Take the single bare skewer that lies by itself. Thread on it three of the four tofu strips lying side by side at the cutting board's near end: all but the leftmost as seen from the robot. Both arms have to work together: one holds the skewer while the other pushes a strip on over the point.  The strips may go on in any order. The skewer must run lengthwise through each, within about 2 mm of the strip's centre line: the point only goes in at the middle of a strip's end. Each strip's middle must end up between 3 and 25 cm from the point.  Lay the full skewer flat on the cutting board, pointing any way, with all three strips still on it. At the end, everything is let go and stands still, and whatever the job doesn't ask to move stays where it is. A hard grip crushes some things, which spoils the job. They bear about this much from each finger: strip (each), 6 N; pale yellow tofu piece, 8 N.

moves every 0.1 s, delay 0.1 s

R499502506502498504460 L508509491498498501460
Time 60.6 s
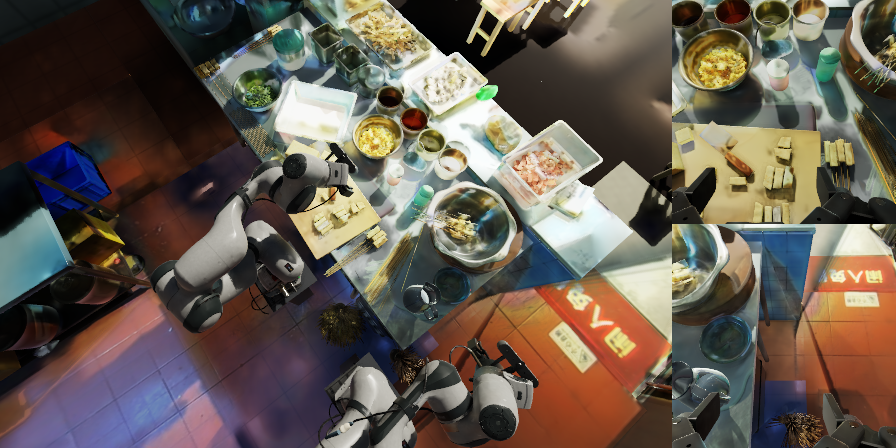C572 R618758227540587527557500418089e486710151 L510756376539587530558502419089e400711270

R498504512504495509460 L516518483497496502460
R497505518506493513460 L523526475495494503460
R497505522507491516460 L529530470495493503460
R497503522507489517465 L532530469494492502462
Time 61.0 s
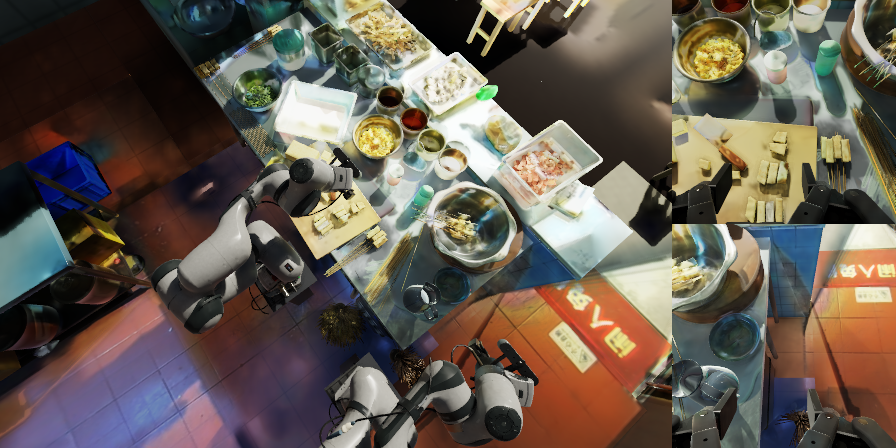C572 R617760229534588532559506419060e490708150 L513761371536589529561502420060e402710270

R498502522507489517475 L533530469494492502472
R498502521506489517485 L533529470494492501482
R498501521506489517495 L533530470494492501492
R498501521506489517500 L532530470494492501500
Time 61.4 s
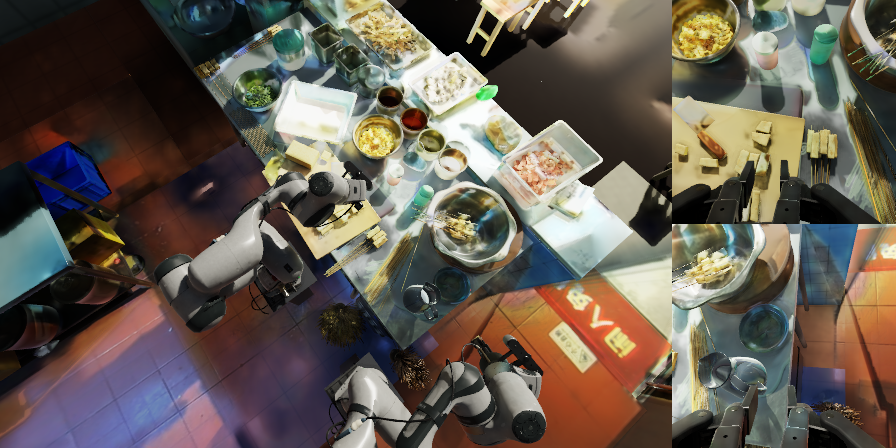C572 R616762236517590541563521426030e501702148 L520770363530592527566500425027e405706271

R499501521507489516500 L532530469494492502500
R499501521507489516500 L532530469494492502500
R499501521507489516500 L533529469494492502500
R499500521507489516500 L534529469494492502500
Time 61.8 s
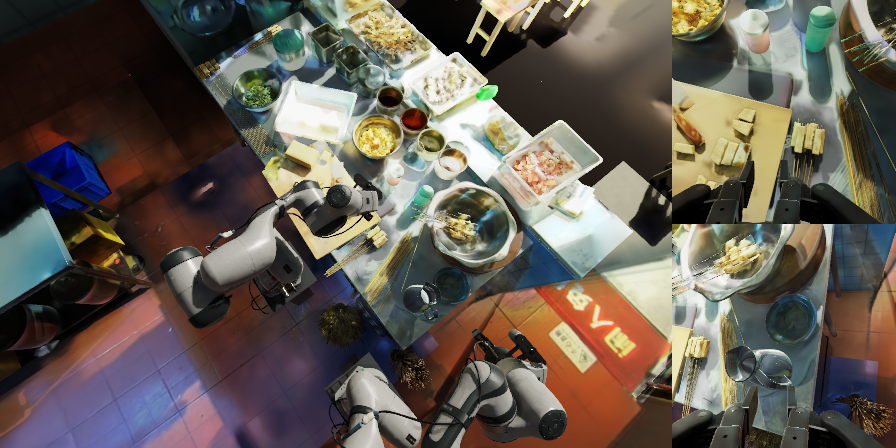C572 R615764242500588548565536433030e512697149 L527780354525594524572498431027e411701275

R499500521507489516500 L535528468494492502500
R499500521507490516500 L536527468494492502500
R500500520507490516500 L537528467493492502500
R500500520507489516500 L537528467493492502500
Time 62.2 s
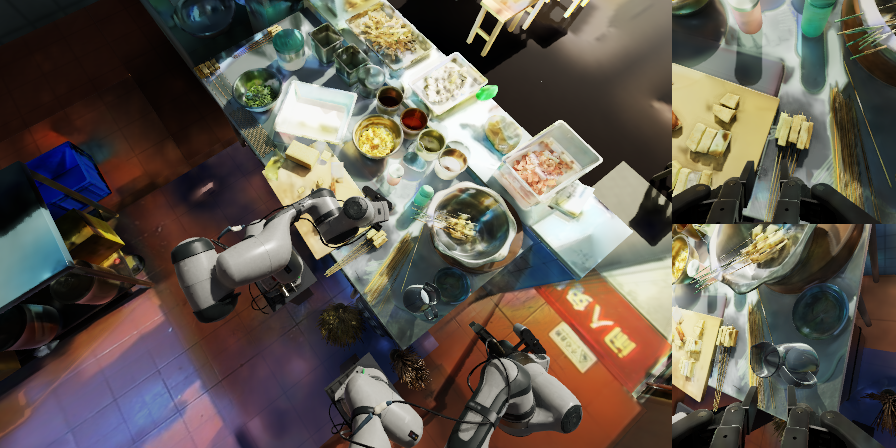C572 R614766248482583553564551442030e523692151 L535789346520596521577498437027e419695278

R500500520507489516500 L537528467493492502500
R501500521507489516500 L537529467493492502500
R501501521507490515500 L537529468493492502500
R502501521507490515500 L537529470493492502500
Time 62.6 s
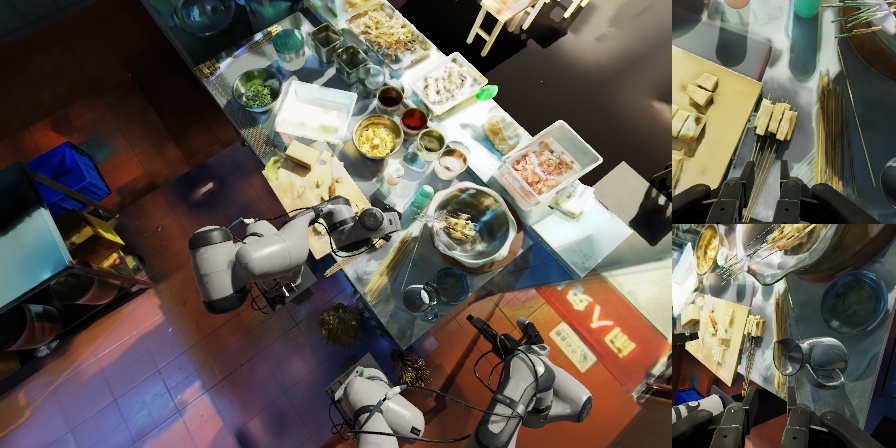C572 R612767254465575556559565451030e535689157 L542798336516597517582497442027e429689284

R502501521507490515500 L537529470492492502500
R503501520507490515500 L537529470492491502500
R504501520507490514500 L537529470492491502500
R505502520507490514500 L537530470493492502500
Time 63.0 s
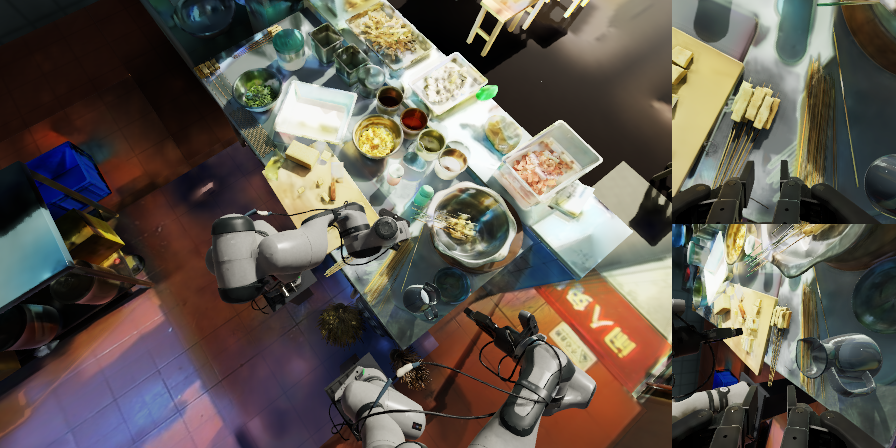C572 R610768260449563558551577461030e545686168 L550807328511599512586496449027e442686290

R505502521507490514500 L537531472494492502500
R505503521507490513500 L537532473494492502500
R506505522506490512500 L537534474494493502500
R507507522506489512500 L537535475494494501500
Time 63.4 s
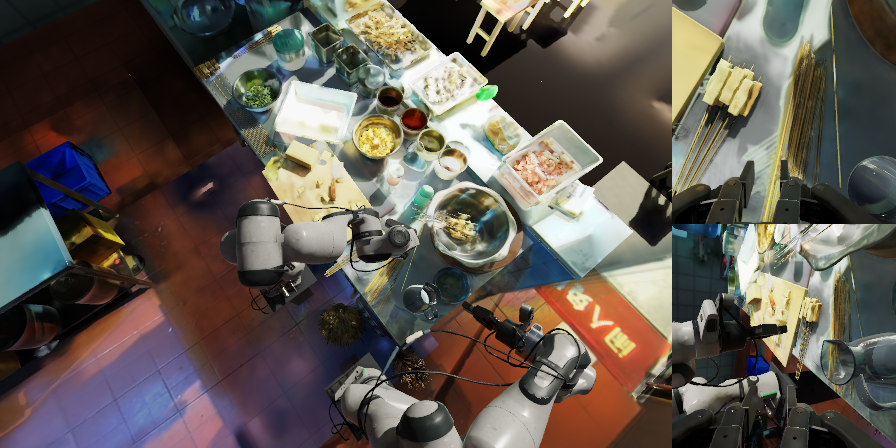C572 R609768265435549558540587472030e553685187 L557816320507599508590497456027e455684300

R507509521505489512500 L537536475494495501500
R507510520505489513500 L537538476494496500500
R507510519506490513500 L537541476494497499500
R507508519507490514500 L537542477495498499500
